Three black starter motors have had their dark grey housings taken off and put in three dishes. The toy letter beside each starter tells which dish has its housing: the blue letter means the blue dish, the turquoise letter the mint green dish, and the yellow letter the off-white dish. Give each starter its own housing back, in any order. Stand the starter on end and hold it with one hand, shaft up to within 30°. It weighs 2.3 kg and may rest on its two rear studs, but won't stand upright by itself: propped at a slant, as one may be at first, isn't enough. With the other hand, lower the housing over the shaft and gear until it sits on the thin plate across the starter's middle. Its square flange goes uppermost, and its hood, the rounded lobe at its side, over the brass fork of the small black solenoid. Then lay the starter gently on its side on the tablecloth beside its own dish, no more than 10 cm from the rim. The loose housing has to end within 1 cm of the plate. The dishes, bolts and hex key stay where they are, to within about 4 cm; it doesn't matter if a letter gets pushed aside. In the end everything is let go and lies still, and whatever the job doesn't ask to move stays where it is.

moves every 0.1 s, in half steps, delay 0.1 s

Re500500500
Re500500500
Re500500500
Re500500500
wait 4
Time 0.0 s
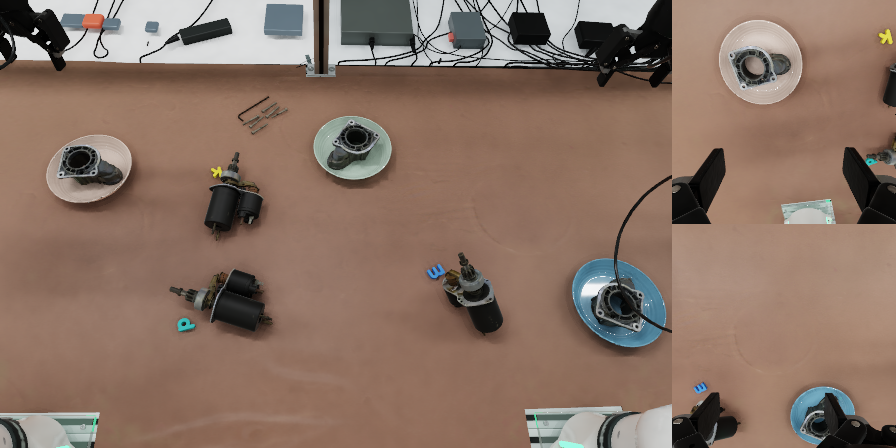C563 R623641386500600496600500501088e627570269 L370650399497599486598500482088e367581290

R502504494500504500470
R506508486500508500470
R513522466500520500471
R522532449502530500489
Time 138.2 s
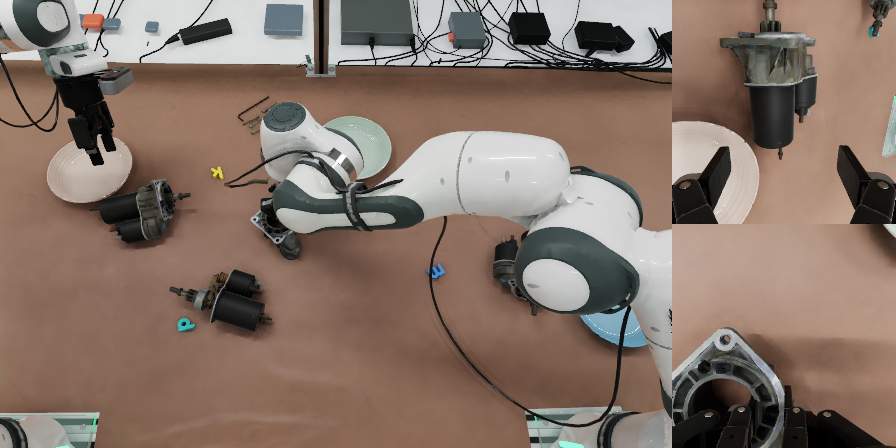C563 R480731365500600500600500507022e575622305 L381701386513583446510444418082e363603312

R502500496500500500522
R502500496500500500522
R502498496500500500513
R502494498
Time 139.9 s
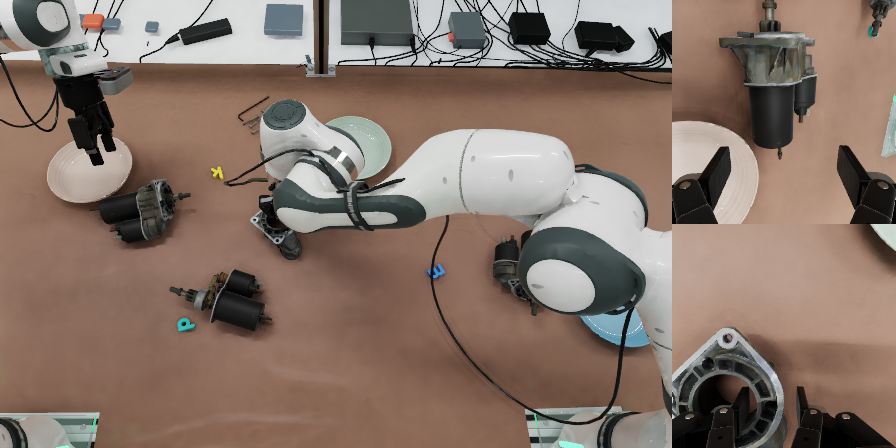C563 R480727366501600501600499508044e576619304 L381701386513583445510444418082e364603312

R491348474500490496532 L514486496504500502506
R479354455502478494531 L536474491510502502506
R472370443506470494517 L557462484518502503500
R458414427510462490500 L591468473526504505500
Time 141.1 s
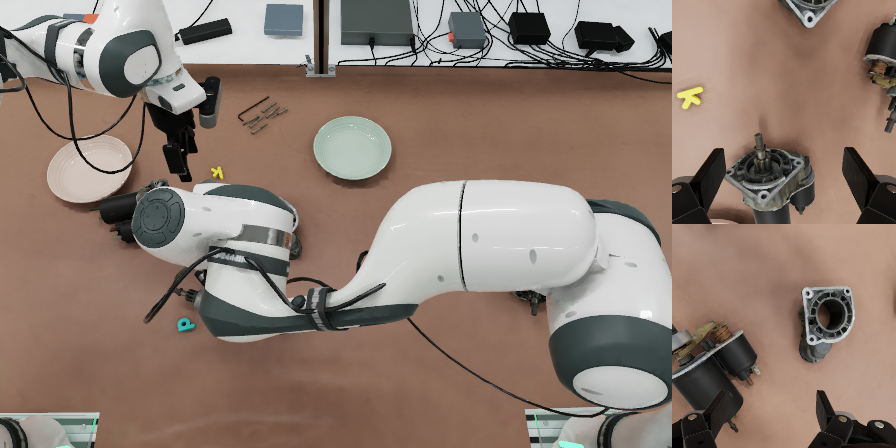C563 R461697326513594530569470566076e567605280 L431697377504597478506477403088e379584293

R437508402523436481500 L616514445536504507500
R444536422519446483500 L585536459530502505500
R448562434516454484500 L561554470524500503500
R455586461512466488500 L529570481516500500500
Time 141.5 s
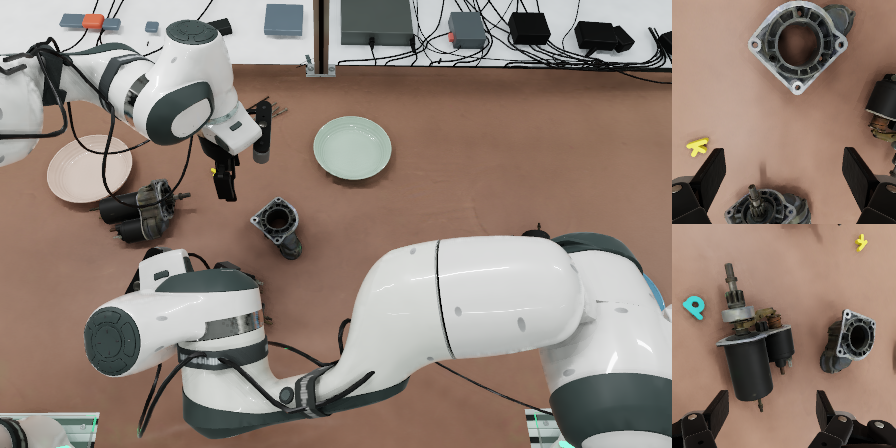C563 R453697308510589544542456579076e562606271 L452699370500600494503494400088e385582287

R460602483510474492500 L506580490508498498500
R468600513506482496500 L494572498
R471594533502488500500 L490558504
R475570537502492502500 L490536504
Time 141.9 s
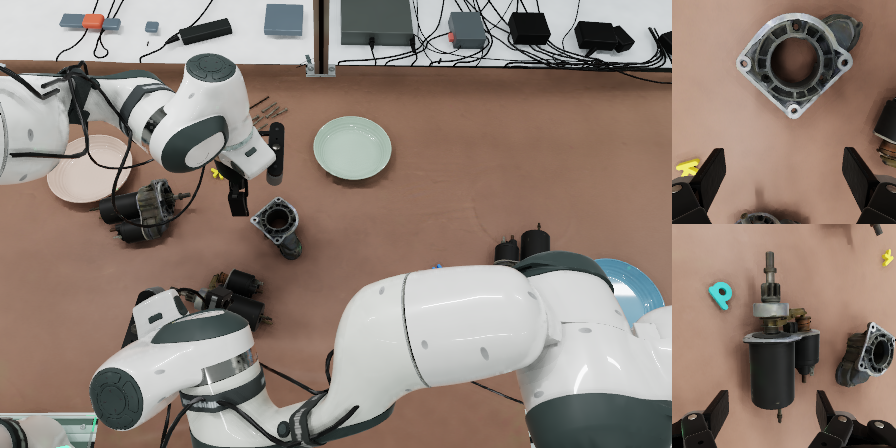C563 R451710304509586550530450581076e558611269 L455709368500600498503498400088e388584289

R473550533500494504500 L492518502
R471530521500496504500 L492506500
R472518511500496504500 L492502500
R470512507500496504500 L492502500
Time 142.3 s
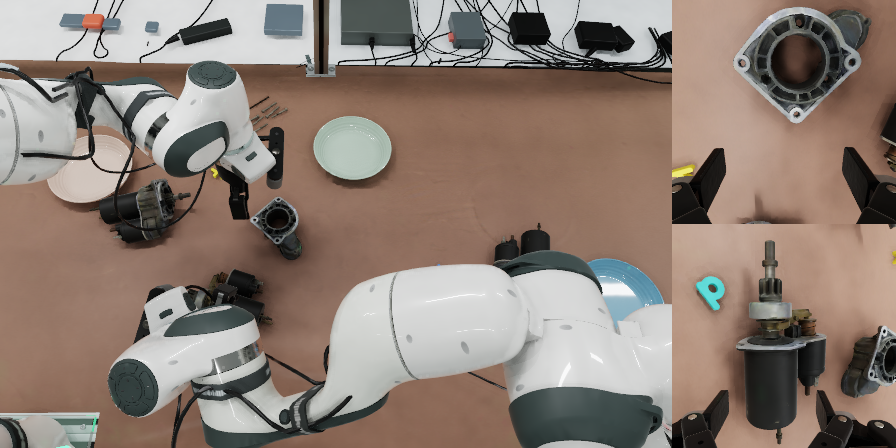C563 R452717308510586550529450581076e557614270 L455712368500600497503497400088e388585290

R470510505500494504500 L492502498
R470512505500494504500 L490502496
R470512505500494504500 L492500494
R474512503 L492496496
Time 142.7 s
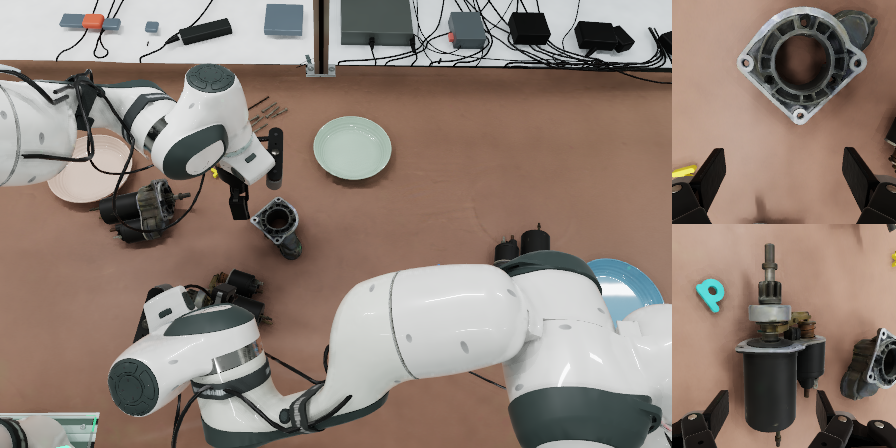C563 R451717308509586550528449582076e557615270 L455713369501600499504499400088e388585290

R480510501 L494492496
R486506500 L496492498
R494502498 L498492498
hold
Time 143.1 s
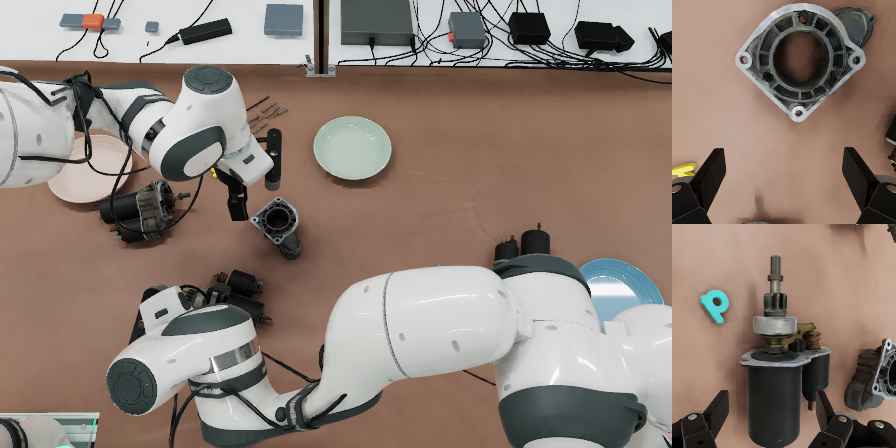C563 R448719309507586550528450582076e556618271 L454712368501600499504499400088e388585290

R502496500
R504496500
R506496500
R506498500
R506498500
R506498500
R506498500
R506498498
R506498498
R506498498
R506498500
R506498500
R506498500
R506496500
R504496500
R504496500
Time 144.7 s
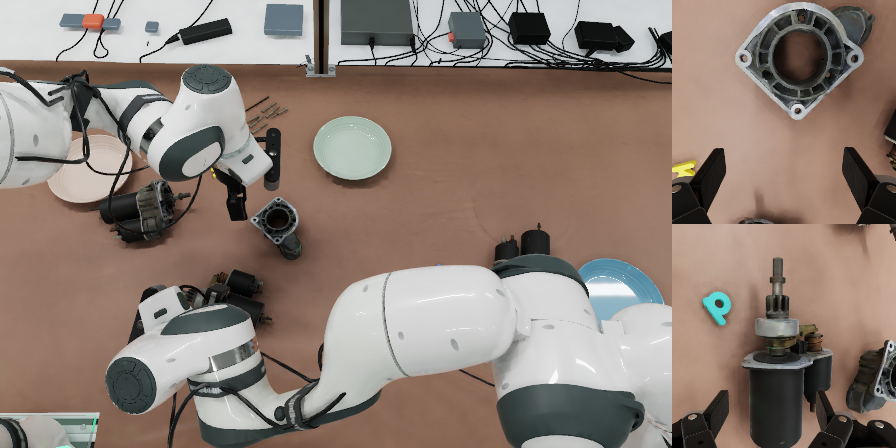C563 R447719309507586550528450582076e556618271 L454712368501600500504500400088e388584289

R502496500
hold
hold
hold
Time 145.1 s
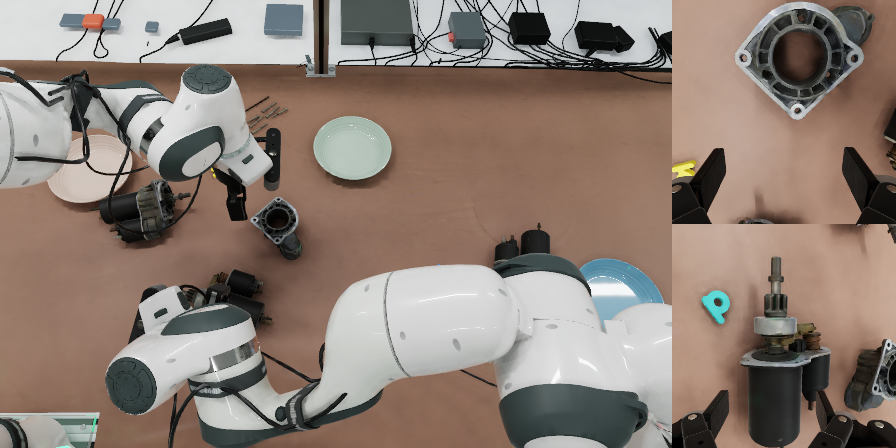C563 R448718309507586550527450582076e556617271 L454712368500600500504500400088e388584289

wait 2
R500508506 L512506500
R500516510 L522510499498500500500
R499534522 L546518495494500500500
R499552530 L568526494490500500500
R495566538 L584534495488500500500
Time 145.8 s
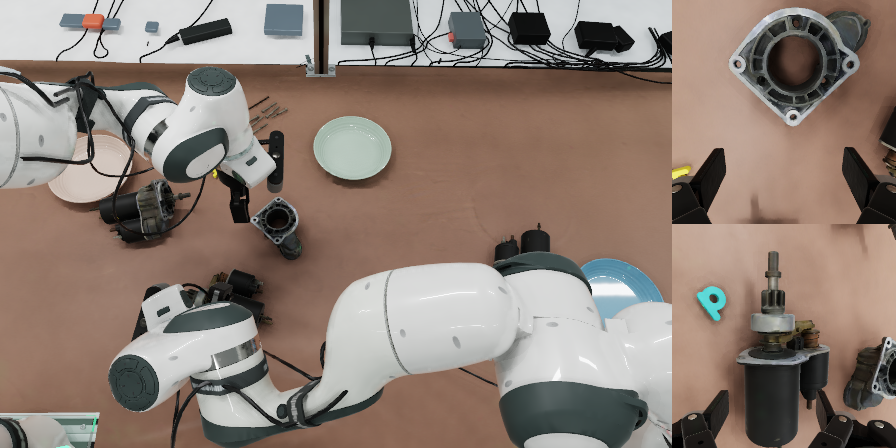C563 R449719310508586550527450582076e556618272 L456713367500600498504498400088e389586291

R491576540 L592538495486500500500
R483570534500500504493 L580542498488500500500
R477560527500500504493 L564544500490500500500
R463538521500500504493 L542542503
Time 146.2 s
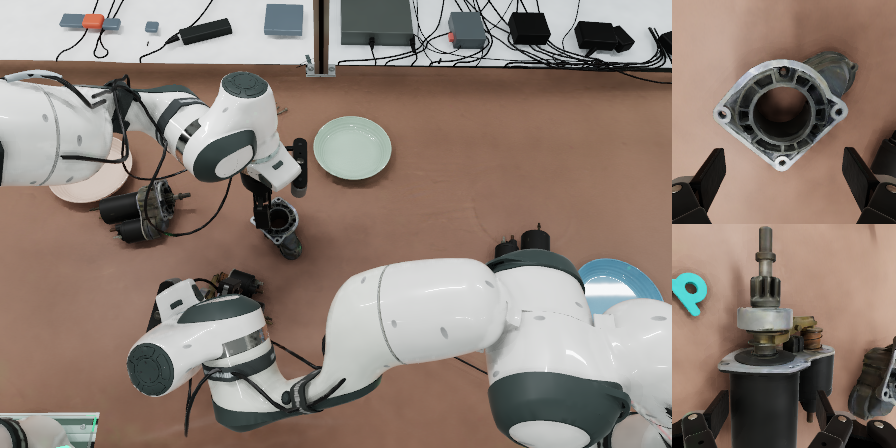C563 R451728315509586550527450582072e555621274 L467719365500600492504492400088e394592296

R451522521 L524540505
R447514520 L514534504
R449510516 L510528506
R460510513 L510522506
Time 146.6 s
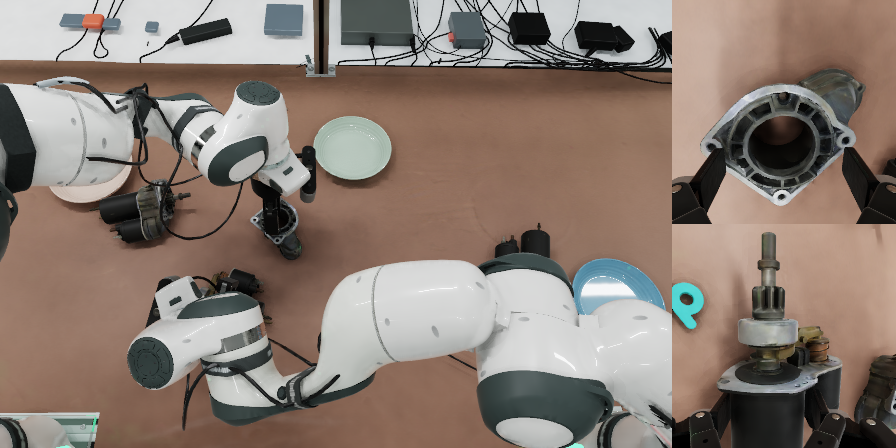C563 R449730317508587549528450582069e554625274 L469725364500599488504489401088e396597299

R468510509 L510518508
R474514509 L510514508
R480516509 L510514508
R482520509 L510514504
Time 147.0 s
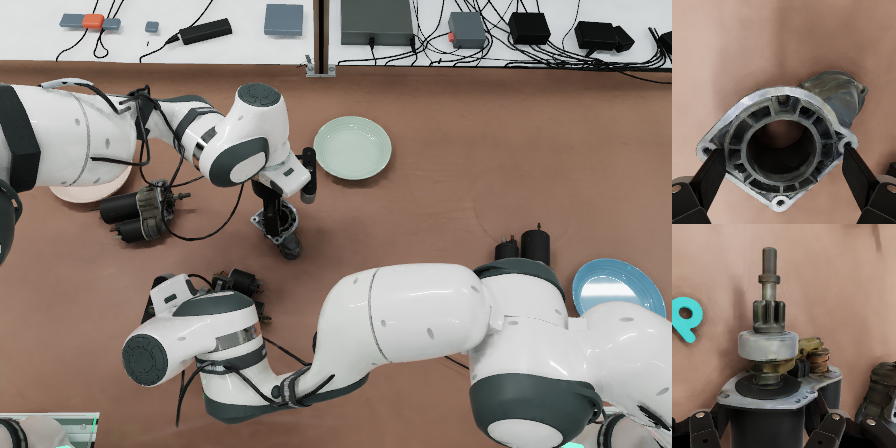C563 R447730318507587549528451582069e553628274 L470726364500599488504488401088e397598300

R484524512 L510514502
R484522510 L510514500
R484518510 L508514498
R482516507 L508514496
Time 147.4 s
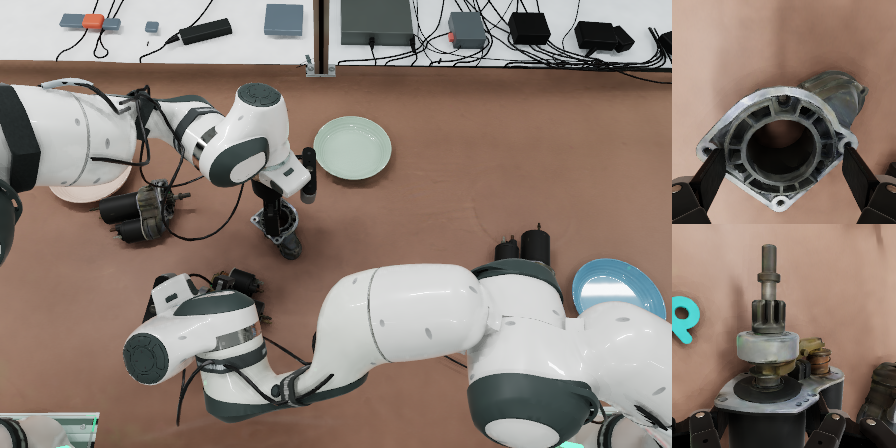C563 R447731318508587549528450582069e553628274 L470726364500599488504488401088e397598300

R480512505 L508512492
R480512505 L508512492
R480512505 L508512492
R480510505 L508514494508502498500
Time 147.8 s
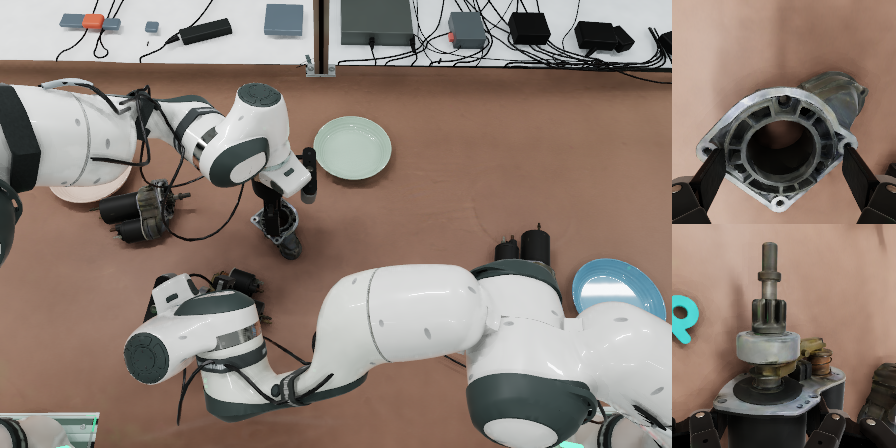C563 R447732318508587549528450582069e553629274 L470726364500599488505488401088e397598300

R480502503 L508514496510502498500
R484500506 L502514496514502500500
R486496508 L496514494516500502500
R486496506 L490512492514500502500
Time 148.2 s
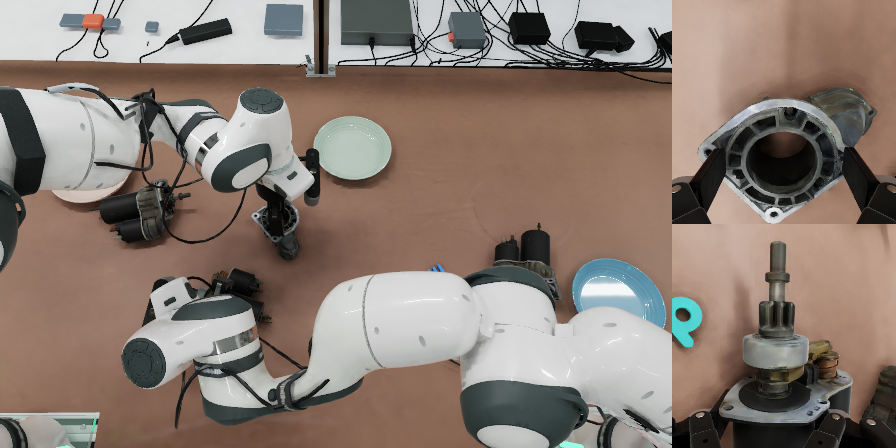C563 R446734318509586551527449582069e552632273 L472727365501600493504493400088e398598299

R488496506 L486510490512500502500
R490496504 L484508490508502502500
R490496502 L484506490
R492496502 L484506490
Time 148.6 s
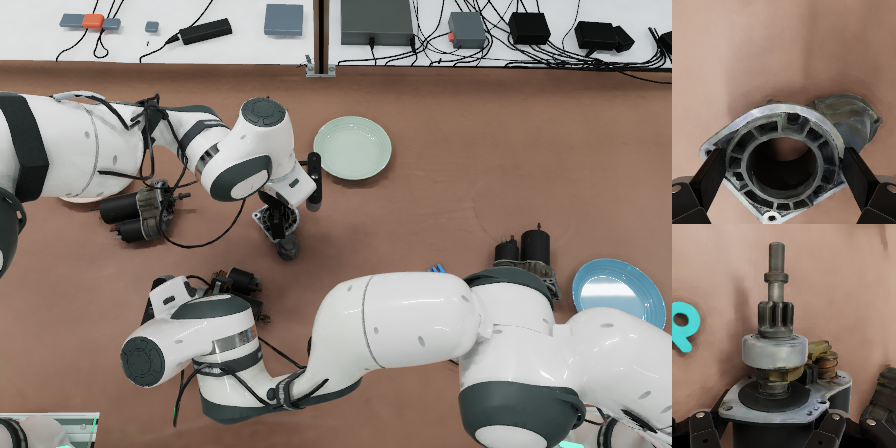C563 R446733319509586551528449582069e551632273 L473727365501600499504499400088e399597298

R492496502 L484506492
R492496502 L484506492
R494498500 L484506492
R494498500 L484506492
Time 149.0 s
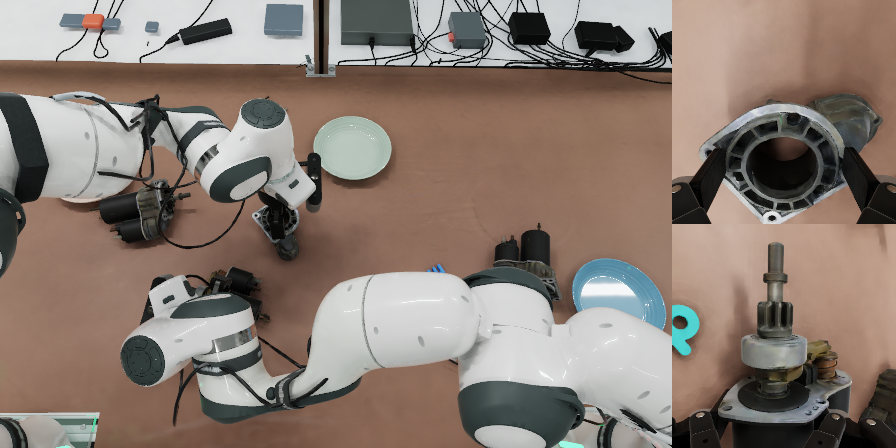C563 R445733319508586551528449582069e551633273 L473727365501600499504499400088e399596298

R496498498 L484506492
R496498498 L484506492
R498498498 L484506492
R498498498 L484506492
L484498494
L484492496
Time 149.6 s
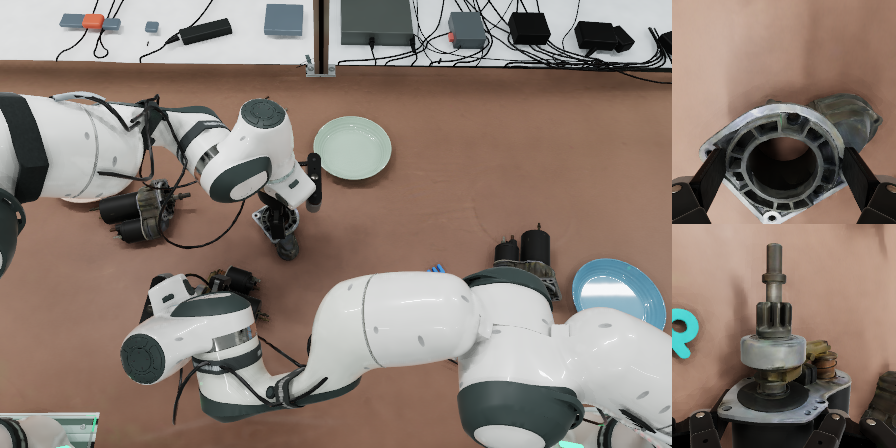C563 R445733319507586550528450582069e551633273 L473727365501600499504499400088e399596298

L484492496
L484492496
R500498496500500500460 L484492496
R500498496500500500460 L484492496
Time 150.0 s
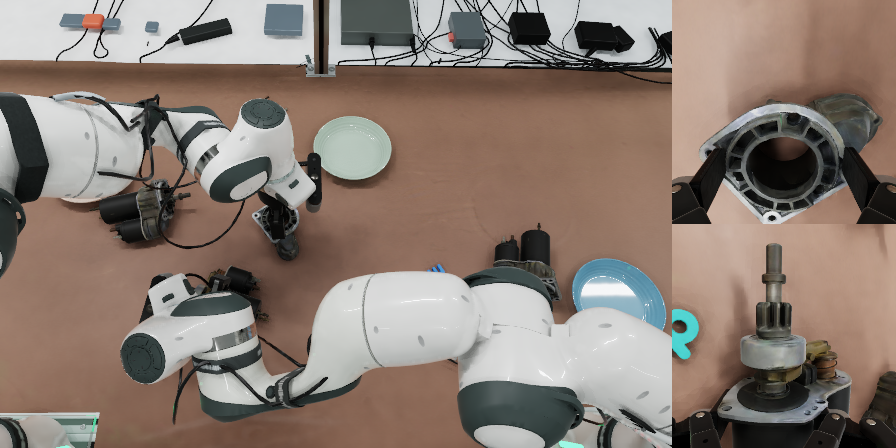C563 R444733319507586550528450582068e551633273 L473727365501600499504499400088e399596297

R500498496500500500460 L484492496
R502502496500500500460 L488492496
R502502496500500500460 L492492498
R502502496500500500460 L498492500
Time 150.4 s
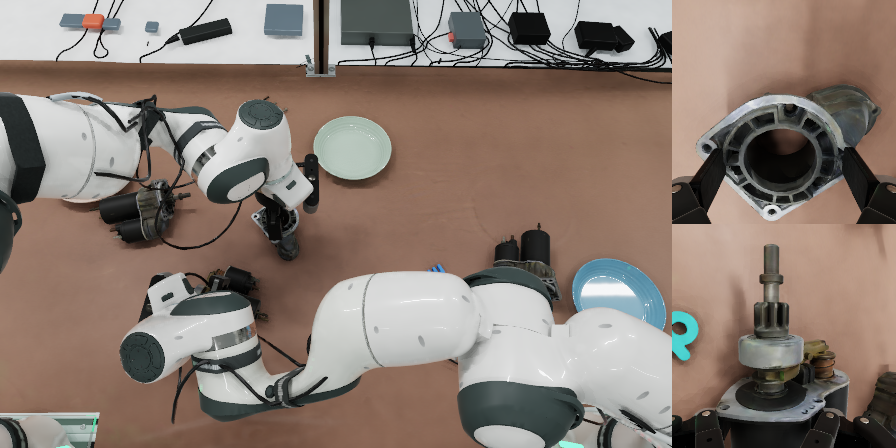C563 R444733320507586550528450582063e551633273 L471727365500600499504499400088e398595297

R502502496 L502494502
R502502496 L506494504
R502502496 L506496504
R502502496 L504498504
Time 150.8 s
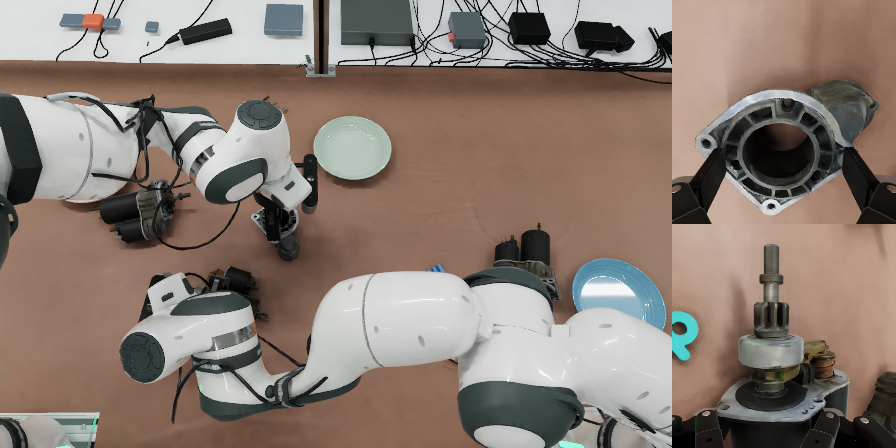C563 R444733320507586550528450582063e551633273 L470727364499600499504499400088e398595296

R502502496 L504500504500500498479
R502502496 L502500504500500498479
R502502496 L502502502500500500479
R502502496 L500504500498500500488
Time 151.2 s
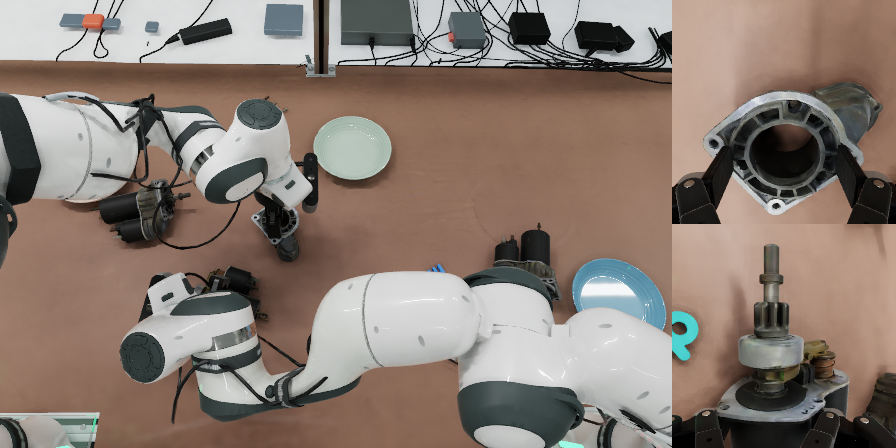C563 R444733320507586550528450582063e551633273 L470726365500600500504500400079e398594296

R502502496 L502502500500500500488
R502502496 L502502500500500500488
R502502496
R502502496
R502502496
R502502496
R502502496
R502502496
R502490496 L502490500
R502476496 L502478500
R502442496 L502442500
R502408496 L502408500
R504370496 L500372500
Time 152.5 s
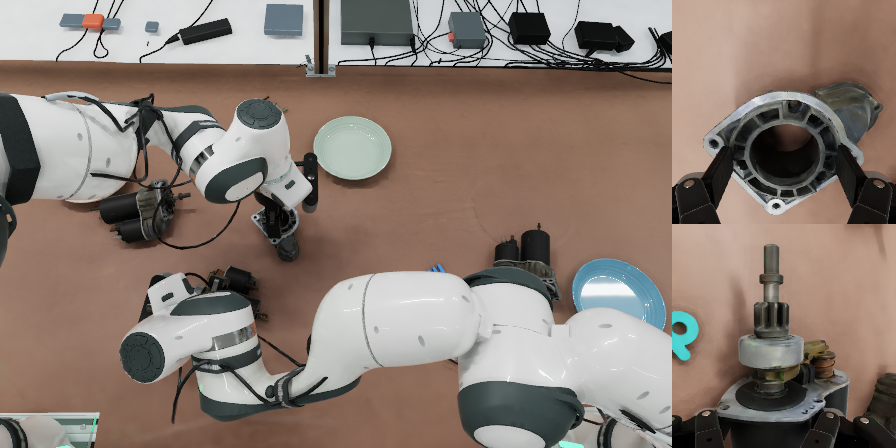C563 R444733319507586550528450582063e551632273 L471725365500600500504500400079e398594295

R504332498 L498348498
R506334508 L498378496
R507340522508500498490 L498418492494498498490
R513354534510502496490 L500460488492498496490
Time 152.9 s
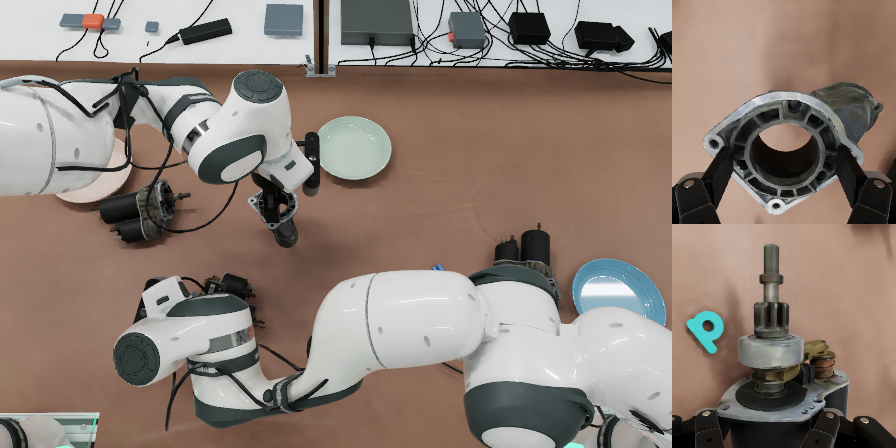C563 R443729314505588546528454584063e552630272 L471709366498600503503503400079e395588290

R519348539510502494490 L502460486490498496490
R519358537508502494490 L502468486490498496490
R517364535508502496490 L502468488490500496490
R515344532510502496490 L504444490492500494490
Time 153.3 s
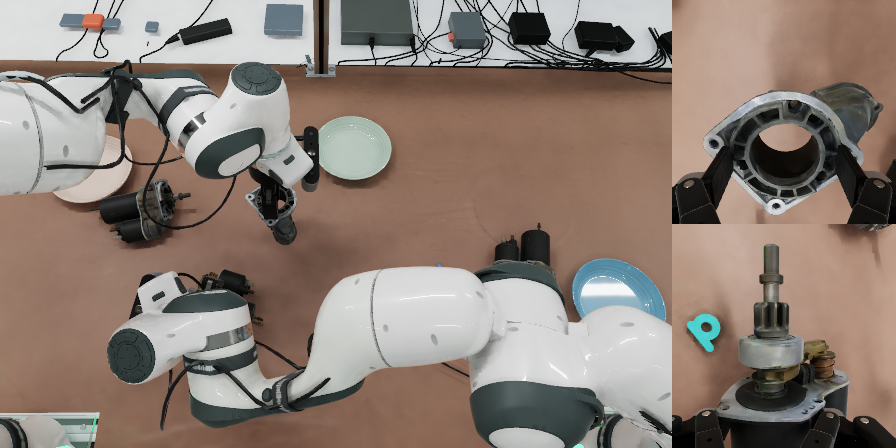C563 R443725315505588547528454584063e553627272 L470706366498600503504503400079e394586289

R515350532510502496490 L504446490492500494490
R515356530510502496490 L504450490492500494490
R517356531510502496490 L504452490492500496490
R517354531510502496490 L504452488492500496490
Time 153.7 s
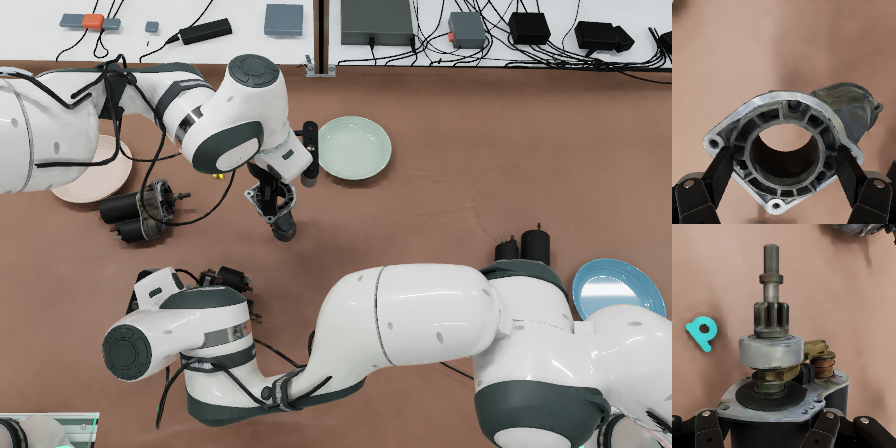C563 R442721315505588547528454584063e553625272 L470702366498600503504503400079e393585288

R517360531508502494490 L506458488492500496490
R517366531508502494490 L506464490492500496490
R517370531508502496490 L506470490492500496490
R515376532510502496490 L504474490492500494490
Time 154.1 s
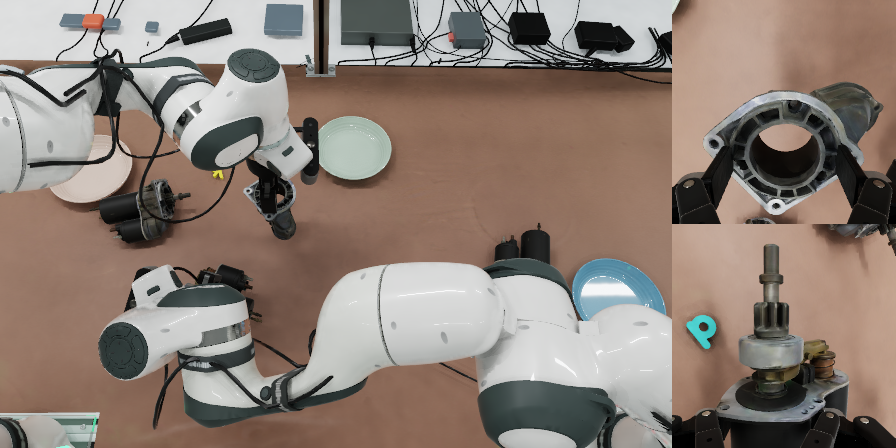C563 R443719315505588546528454584063e554624272 L470700366498600503504503400079e393585287

R515378532510502496490 L504474490492500494490
R515378532510502496490 L504474490492500494490
R513382530510502498490 L502476492492500496490
R509398526508502498490 L502482496
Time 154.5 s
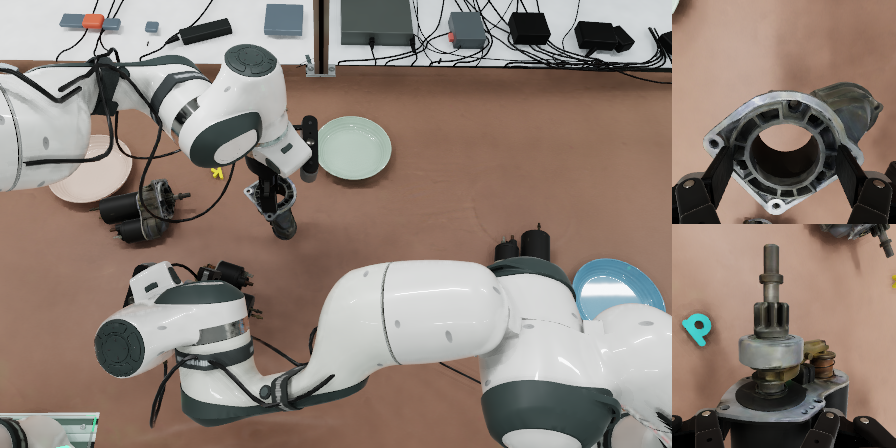C563 R443714316506588547527453584063e554622272 L470698365499600501504501400079e392584287

R507426518506502500490 L502492498
R504460510
R502494502 L502506498
R500516498 L502506500
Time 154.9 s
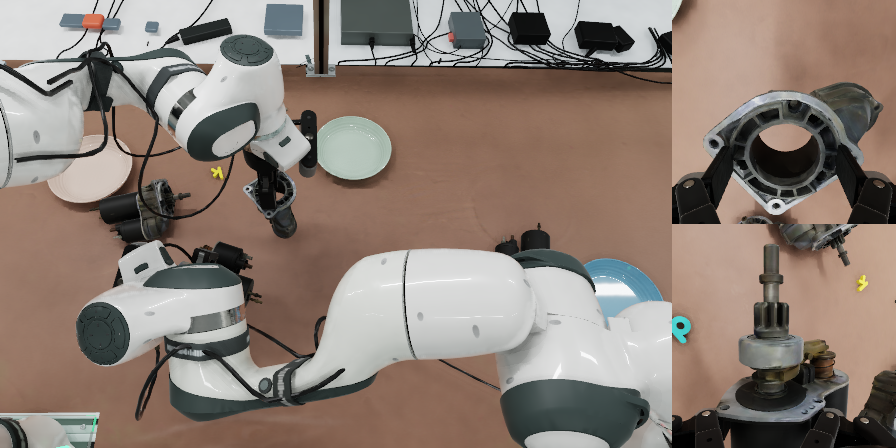C563 R445701319507586550528450582063e556617272 L470696365500600499504499400079e392584286

R498524498 L502506500
R494516500 L502506500
R488506504 L502506500
R484498508 L502506500
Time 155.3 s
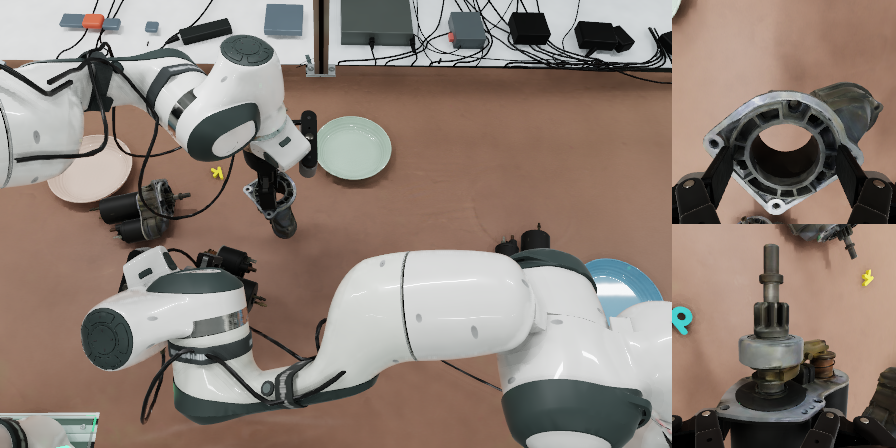C563 R446704318509586550526450583063e557616272 L471696365500600499504499400079e392584286

R486494508 L502506500
R490494506 L502506500
R492494504 L502504502
R494498502
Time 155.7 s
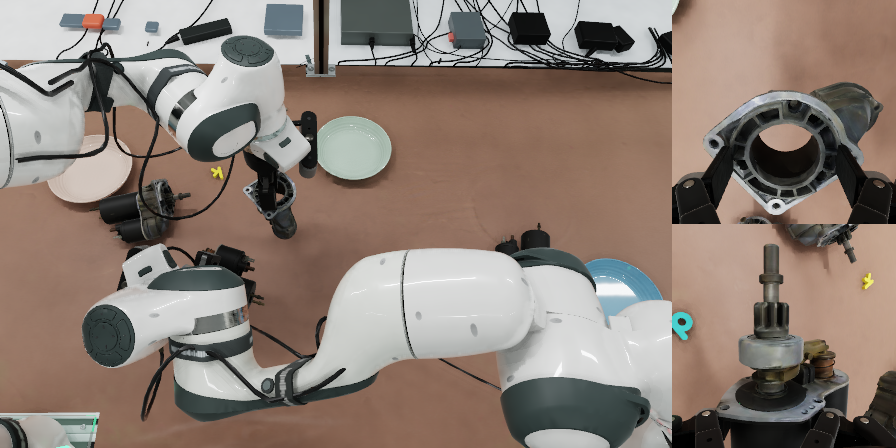C563 R445703319507587549527451583063e557617272 L470696365500600499504499400079e392584286

R496500500
R496502500
R498504498
hold
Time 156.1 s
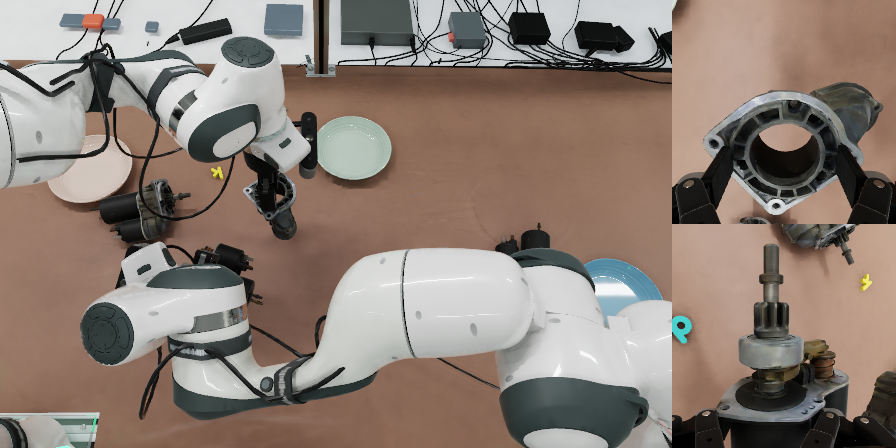C563 R445703319507587549528451582063e556617272 L470697364500600499504499400079e392584286

hold
hold
R500494500
R502494502
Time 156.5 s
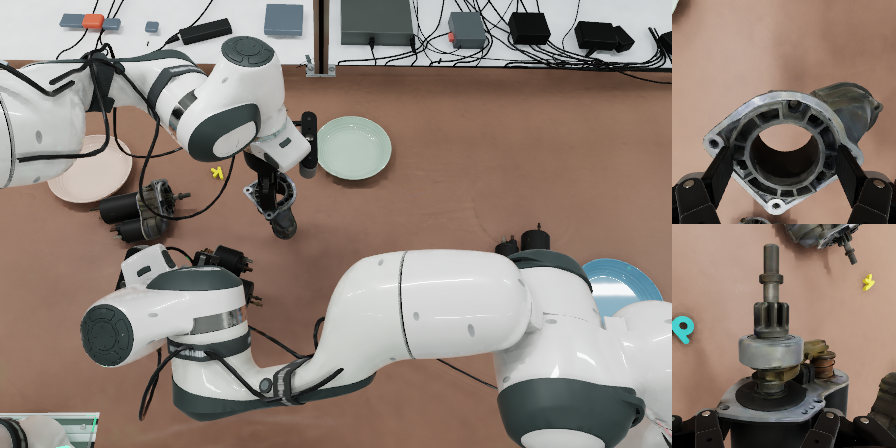C563 R444704319507587549528451583063e556618272 L471696365500600499504499400079e392584286

R502496502
R504498502
R504498502
R504500502
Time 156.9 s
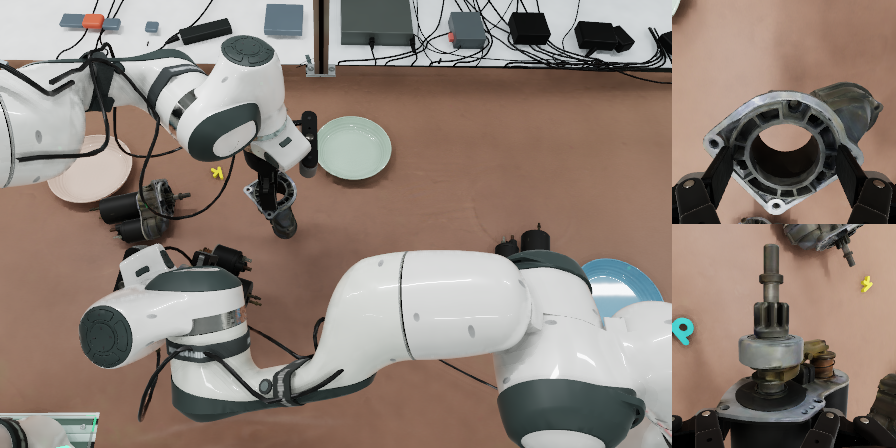C563 R444703319506587550528451582063e556618272 L471696365500600499504499400079e392584286

hold
hold
hold
R502498504504502502490 L500496500502498500490
R504496508506504506490 L500490500502494500490
